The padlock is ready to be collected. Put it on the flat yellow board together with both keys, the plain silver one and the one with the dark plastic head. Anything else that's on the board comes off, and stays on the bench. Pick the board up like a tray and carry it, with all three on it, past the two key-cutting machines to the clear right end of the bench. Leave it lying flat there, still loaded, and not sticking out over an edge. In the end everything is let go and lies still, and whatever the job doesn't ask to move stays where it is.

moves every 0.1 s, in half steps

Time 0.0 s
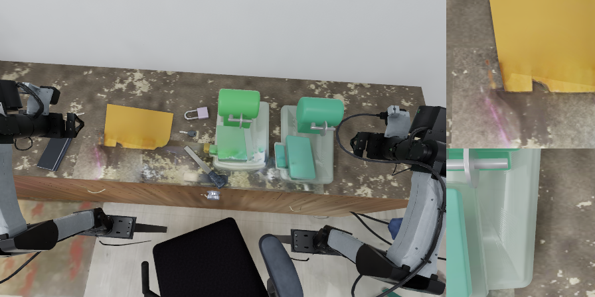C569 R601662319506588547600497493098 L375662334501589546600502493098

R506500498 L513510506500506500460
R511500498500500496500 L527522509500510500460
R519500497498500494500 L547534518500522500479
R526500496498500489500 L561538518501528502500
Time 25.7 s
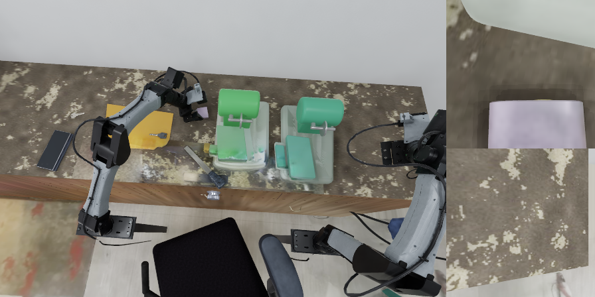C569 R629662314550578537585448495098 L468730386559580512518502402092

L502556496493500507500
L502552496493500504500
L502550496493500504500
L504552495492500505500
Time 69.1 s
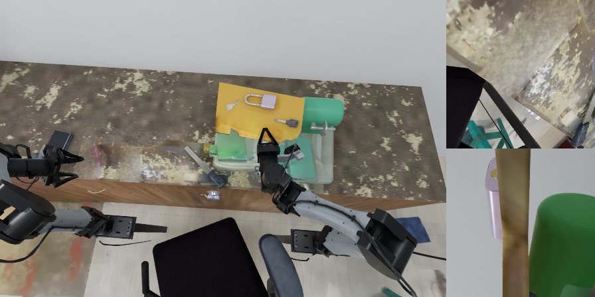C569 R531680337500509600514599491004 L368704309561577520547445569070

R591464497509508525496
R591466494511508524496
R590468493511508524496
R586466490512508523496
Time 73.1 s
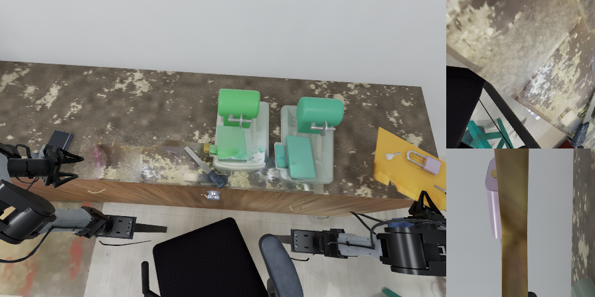C569 R660699288525507597498600494004 L368704309561577520547445569070

R509562487500492500496
R504566491499492498496
R503562493500492493496
R501564494500490493496
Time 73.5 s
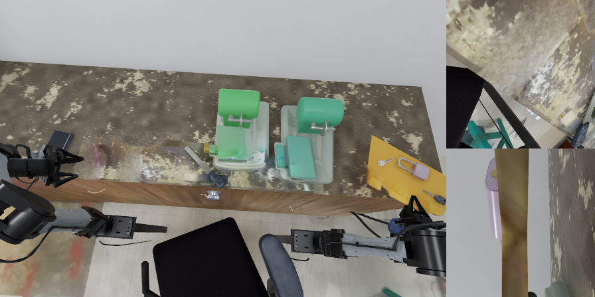C569 R662713287525509596496600492004 L368704309561577520547445569070

R497568495501490497496
R494568494501490494496
R493538497503490493496
R493530497504490495496
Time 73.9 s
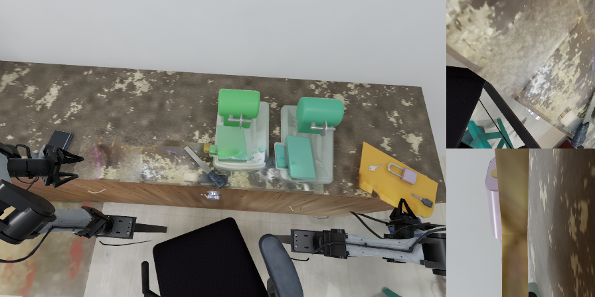C569 R662726286525511596496599489004 L368704309561577520547445569070

R494524499506490494496
R493532497505490497496
R489532498508490505496
R489520498508490502496
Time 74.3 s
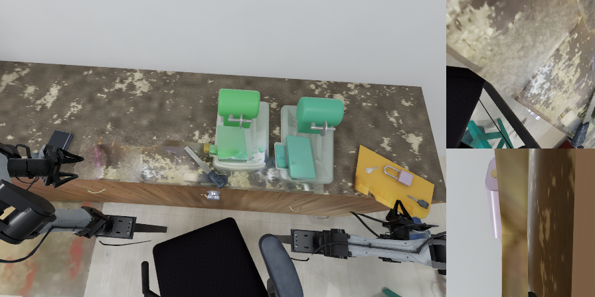C569 R663733286526511596501599488004 L368704309561577520547445569070

R488514500507490503496
R486508500508490509496
R487506501508490505496
R487510501507490503496
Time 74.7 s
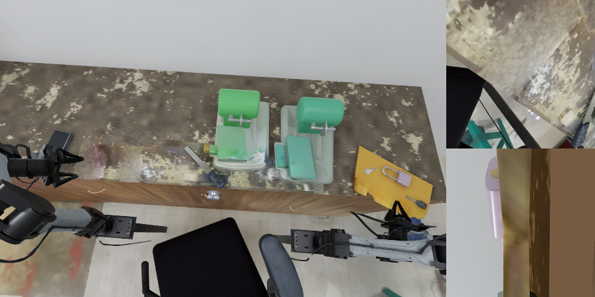C569 R663736285525510596499599490004 L368704309561577520547445569070

R487514501506490506496
R485514502506492501496
R485510502504492500496
R484508501504494502496
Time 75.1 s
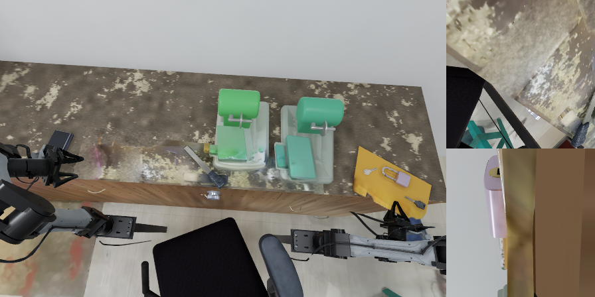C569 R663737285524509597499600491004 L368704309561577520547445569070

R485504502502494503496
R485504502502494503496
R485504502501494502496
R485502502502496503496
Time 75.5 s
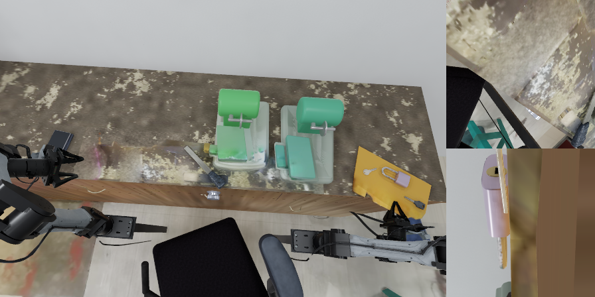C569 R663738285523509597500600491004 L368704309561577520547445569070

R485500502
R487500501502496503496
R489500502
R491500501
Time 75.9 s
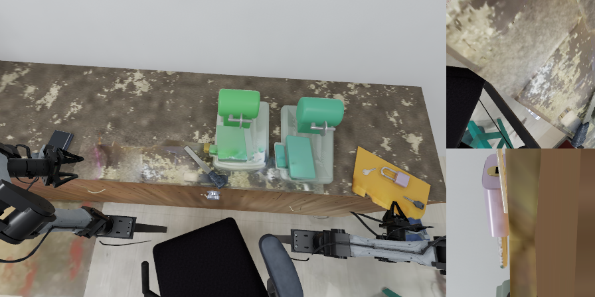C569 R662738285523509597500600491004 L368704309561577520547445569070

R492500503
R494500502
hold
hold
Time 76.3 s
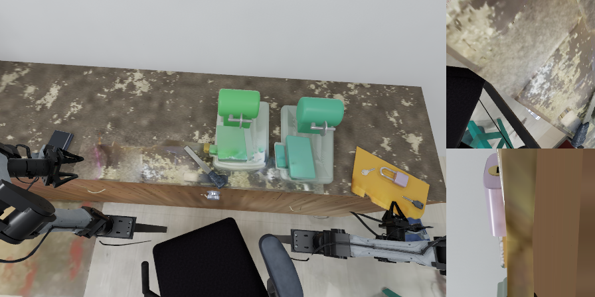C569 R661737285522508597500600492004 L368704309561577520547445569070

hold
hold
hold
R500504500499502503540
R500508500495502503540
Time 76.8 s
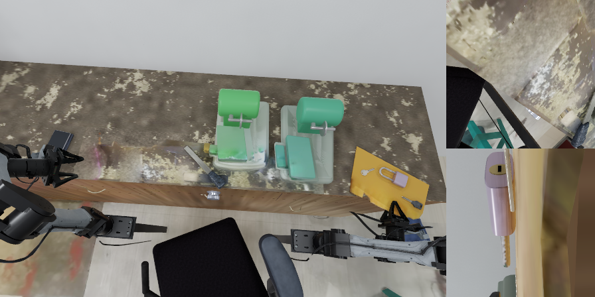C569 R660739285521509597496600492031 L368704309561577520547445569070

R502506499490502504540
R511492498484504489540
R522476498473504469532
R524482497465506470512
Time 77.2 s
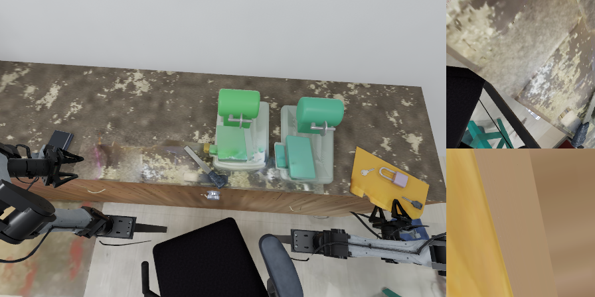C569 R656740286518515597480597489083 L368704309561577520547445569070

R527488497452504469500
R531490497443504470500
R536494496436502470500
R538498493434504478500
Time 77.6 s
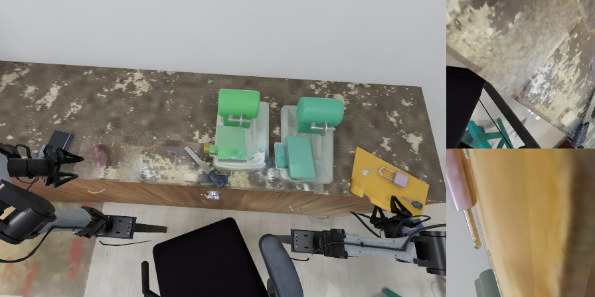C569 R654738286517536592481592467083 L368704309561577520547445569070

R536502489432506486500
R536502486433508491500
R537500484434508492500
R539500483435510494500
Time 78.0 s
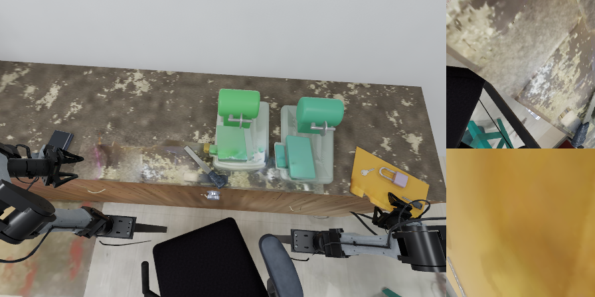C569 R652738287513562578479578441083 L368704309561577520547445569070

R538498481434510497500
R539494480435512499500
R541492479435514499500
R543488478437516497500
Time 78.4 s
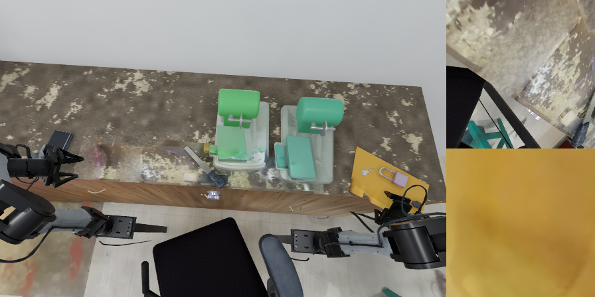C569 R651739287506582557476556421083 L368704309561577520547445569070

R543486478437516497500
R544482477437518497500
R545482478438516496500
R545484478438518496500
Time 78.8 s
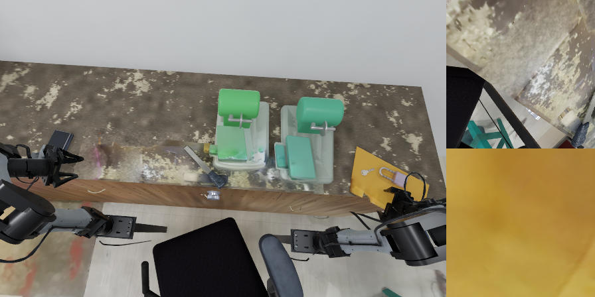C569 R652737287500595532473531409083 L368704309561577520547445569070

R540492477442518499500
R537494476447516498500
R538494478456516495500
R539492483464514492500
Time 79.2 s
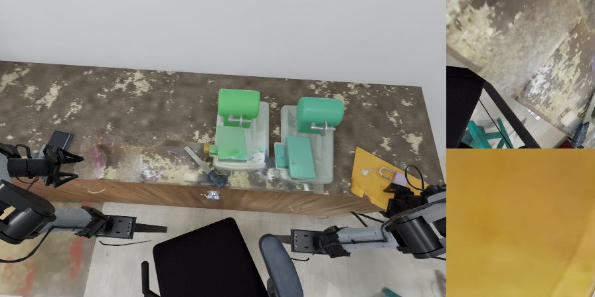C569 R652737286495599511470509405083 L368704309561577520547445569070

R536498486474512488500
R535504487483510487500
R530508488485508488500
R527514487486508490500
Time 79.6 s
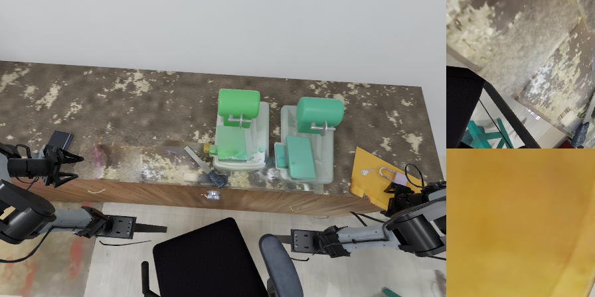C569 R653737286495600507469506405083 L368704309561577520547445569070

R527514487486508490500
R525514487485508491500
R521514484486508492500
R521514484486508492500
R521514484486508492500
R521514484486508492500
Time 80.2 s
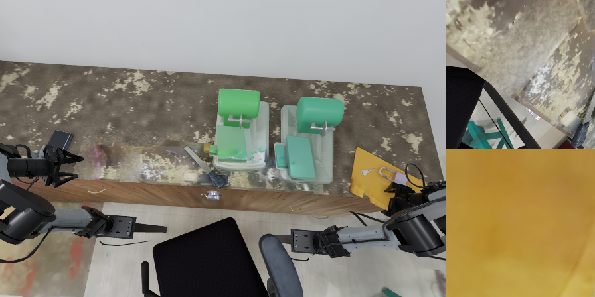C569 R654737286497600508469506405083 L368704309561577520547445569070

R518514484486508492500
R515512483485508495500
R512512481485506495500
R512512481485506495500
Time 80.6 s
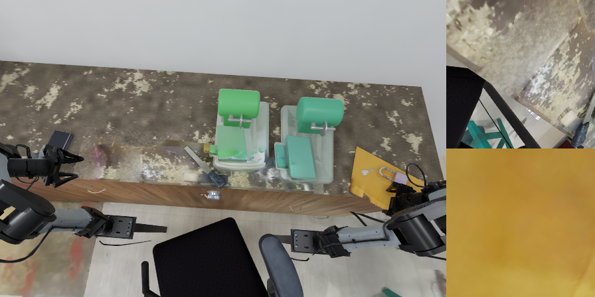C569 R655737286498600508468507406083 L368704309561577520547445569070

R509512480486506497500
R509512480486504497500
R510512482486504497500
R509512480486504497500
R510512482486504497500
R509512480486504497500
R509512480486504497500
R511506488486504497500
R514500496485504498500
R515500502485504498500
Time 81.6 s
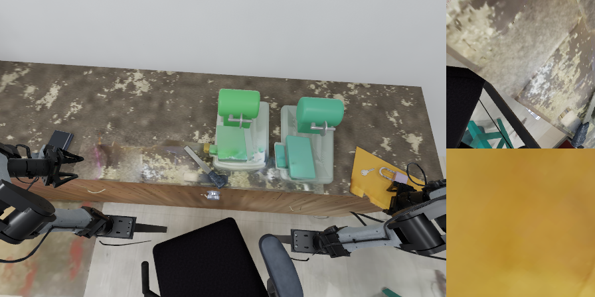C569 R656737287498600506467505406083 L368704309561577520547445569070

R514502508488504496500
R512502511491504496500
R511504514492504498500
R513504520493502497500
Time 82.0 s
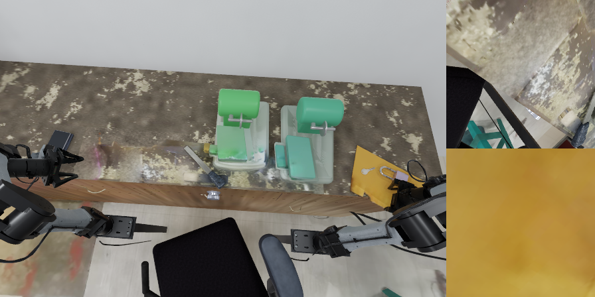C569 R657737289499600503466502406083 L368704309561577520547445569070

R511504521494502499500
R511504524
R509504525
R507504526
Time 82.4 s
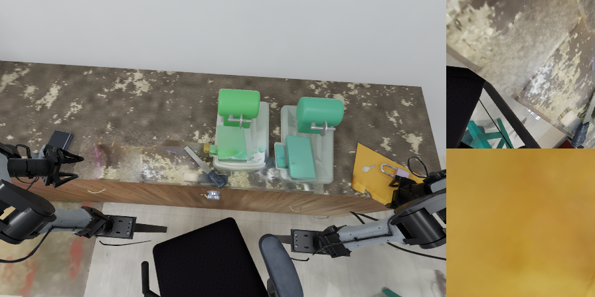C569 R659737292499600502466501406083 L368704309561577520547445569070

R507504526
R507504529
R507504529
R507504529
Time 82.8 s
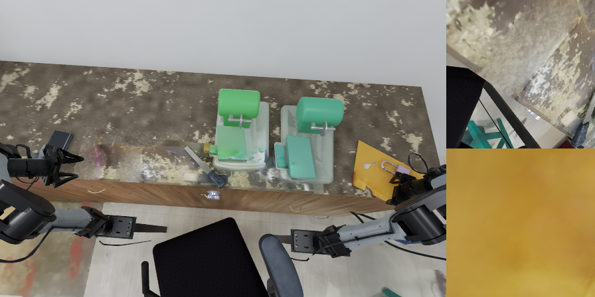C569 R660737295499600501465501406083 L368704309561577520547445569070

R505504530
R505504530
R505504530
R505504530
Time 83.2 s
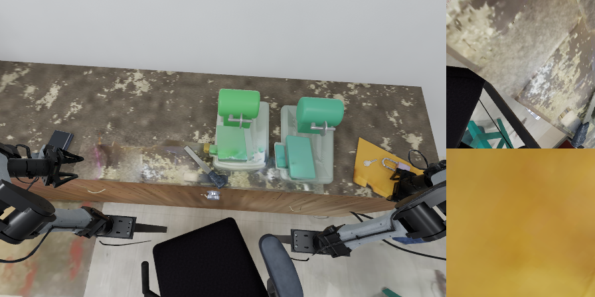C569 R661737299499600501465501406083 L368704309561577520547445569070

R505504530
R503504531
R504504533
R504504533
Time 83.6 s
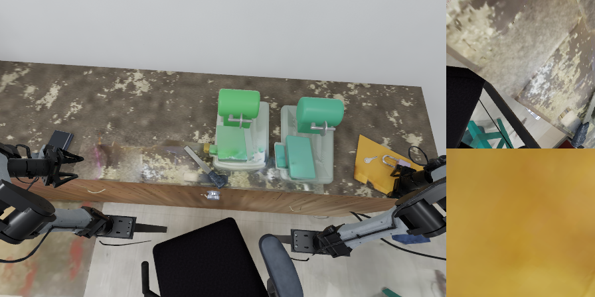C569 R663737302500600501465501406084 L368704309561577520547445569070

R503504531
R503504531
R503504531
R503504531
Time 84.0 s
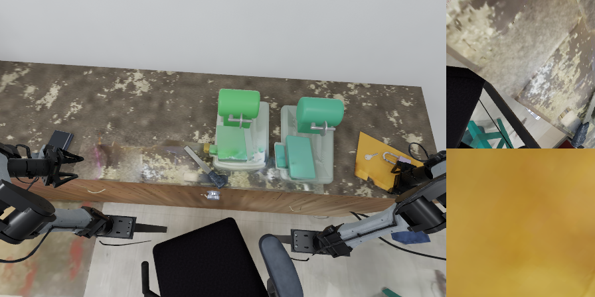C569 R664737306500600501465501406084 L368704309561577520547445569070

R502504532
R502504532
R503504534
R503504534
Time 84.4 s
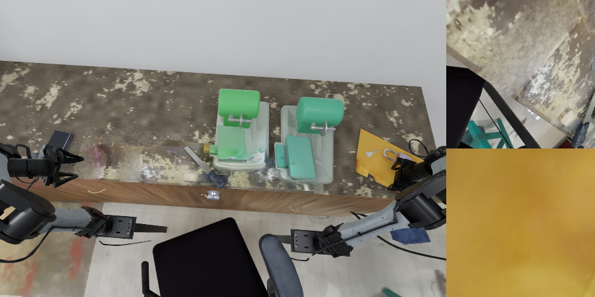C569 R665737309500600500465500406084 L368704309561577520547445569070

R503504534
R502504532
R502504532
R501500523500498500500
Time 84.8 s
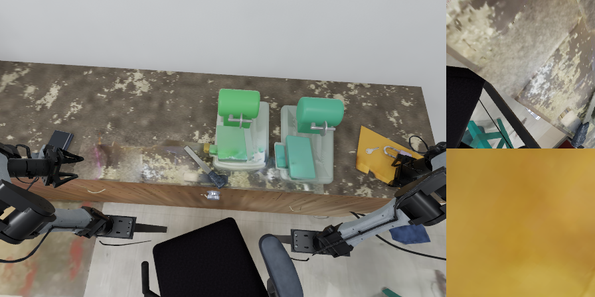C569 R666737313500600500465500406084 L368704309561577520547445569070

R498494515502498499500
R496482509504498495500
R496472509506498494500
R494452506507498493500
R494432506510498489500
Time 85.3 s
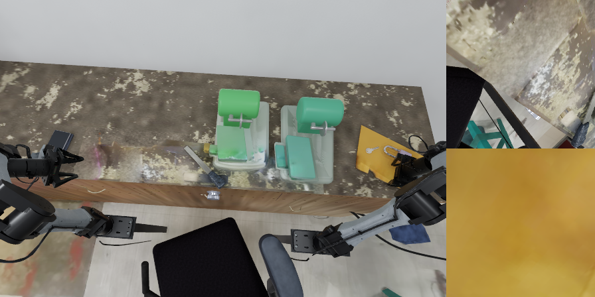C569 R666736313500600500465500406084 L368704309561577520547445569070

R493404504506492487500
R496378505505488485500
R500366507503480479500
R511358514505474471500
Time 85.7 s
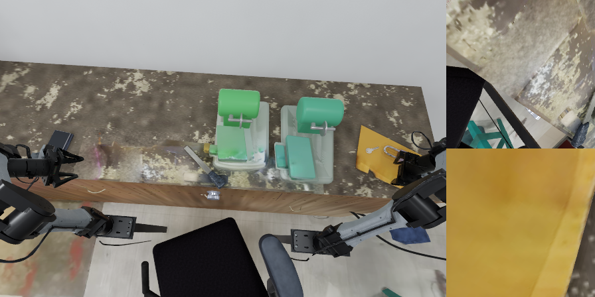C569 R663726313500600499470499405084 L368704309561577520547445569070

R508356512502468466500
R506358510501464464500
R501360509501460461500
R497360507500458460500
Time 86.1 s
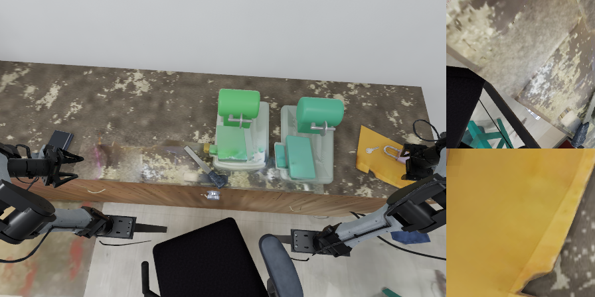C569 R661711315511599499487501401084 L368704309561577520547445569070

R493360504499458458500
R493360504501458457500
R492360503501460457500
R489360502499460458500
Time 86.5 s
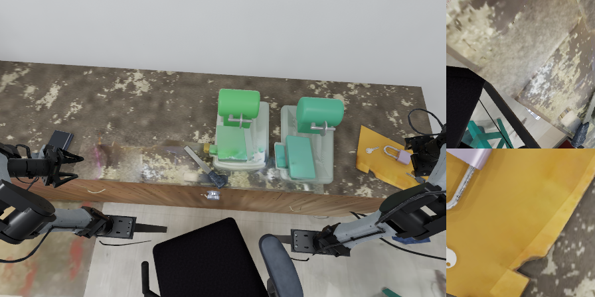C569 R658697317525597502508500400084 L368704309561577520547445569070

R488360500500462460500
R486362500501464461500
R485362498501470464500
R482362497501474468500
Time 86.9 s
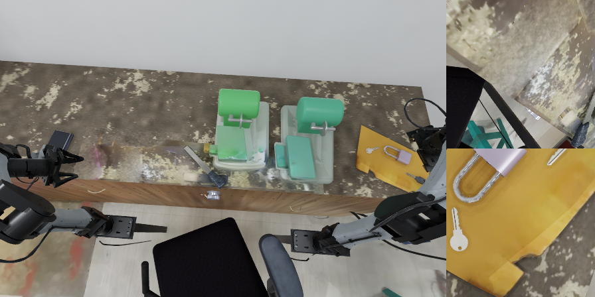C569 R655683319536593506525496403084 L368704309561577520547445569070

R491390494504482473500
R499422491505490478500
R500446486504496483500
R499450487503498486500
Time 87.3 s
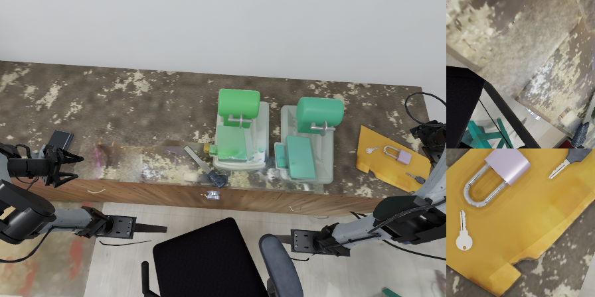C569 R654677319540591508530495405084 L368704309561577520547445569070

R499450487504498488500
R498452489506498487500
R498460489505498490500
R497470492505498492500
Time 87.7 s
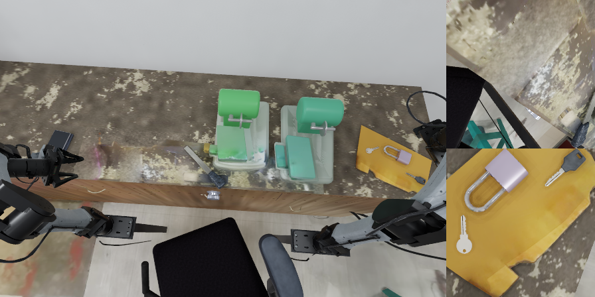C569 R654672318544589510531495405084 L368704309561577520547445569070

R500484496
hold
hold
hold
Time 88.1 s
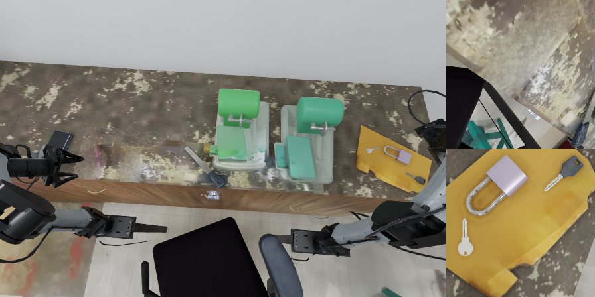C569 R654670318545589511531495405084 L368704309561577520547445569070

hold
hold
hold
hold
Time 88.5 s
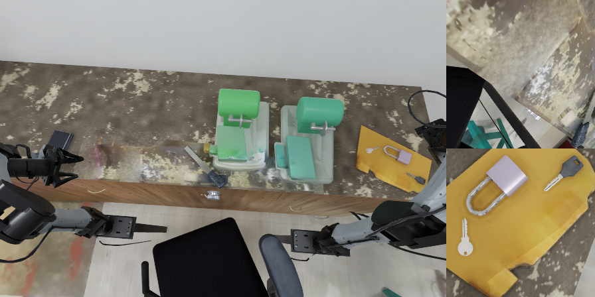C569 R654670318545589511531495405084 L368704309561577520547445569070

hold
hold
hold
hold
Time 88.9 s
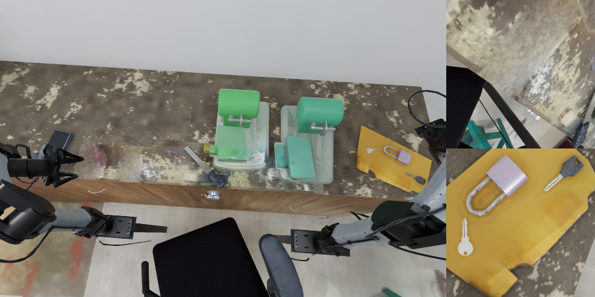C569 R654670318545589511531495405084 L368704309561577520547445569071

hold
hold
hold
hold
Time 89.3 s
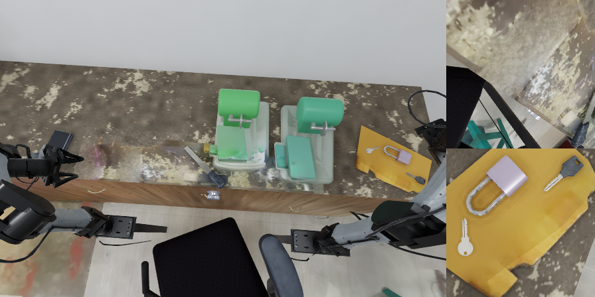C569 R654670318545589511531495405084 L368704309561577520547445569071

done
